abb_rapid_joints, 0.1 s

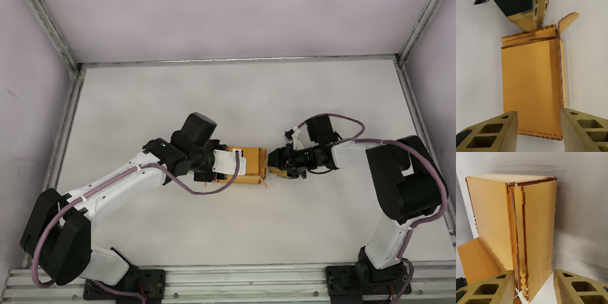R joints 17 104 48 -5 -49 34, 303 -81 42, 7 81 -58, -5 -57 -82, 28. L joints -38 84 58 -29 11 59, 274 45 133, 31 -51 -80, -91 8 -41, 30. Camera -141 21 943, 49 2 -87, -1 -100 -3
T_ROB_R: MoveAbsJ [16.9,104.3,47.6,-5.2,-49.3,34.2], vmax, fine, tool0;
T_ROB_R: g_MoveTo 27.8;
T_ROB_L: MoveAbsJ [-38.0,83.9,58.2,-28.9,11.4,59.4], vmax, fine, tool0;
T_ROB_L: g_MoveTo 30.1;

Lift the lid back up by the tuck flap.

T_ROB_R: g_MoveTo 26.8;
T_ROB_L: MoveAbsJ [-36.0,91.1,65.3,-40.2,17.6,57.6], vmax, fine, tool0;
T_ROB_L: g_MoveTo 29.5;
